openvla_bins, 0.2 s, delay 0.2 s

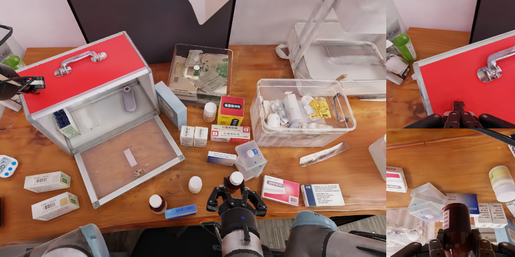R 106 146 607, 7 -45 89, -99 -10 2, 41. L -406 -99 590, -10 -4 99, 99 -13 9, 0. Camera 753, 2 -45 -89

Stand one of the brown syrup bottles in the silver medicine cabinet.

97 116 132 122 123 118 1 128 128 128 128 128 128 0
